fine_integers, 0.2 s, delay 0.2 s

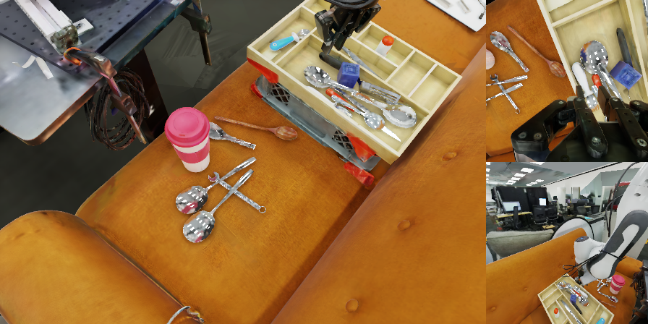R 497 198 271, -11 -2 -99, 54 84 -8, 24. Camera 611 -325 730, -25 38 -89, 85 53 -1
49727,19770,27139,-8585,-29155,741,2425

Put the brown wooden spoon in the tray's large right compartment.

47031,14020,27753,-5312,-29927,387,2461
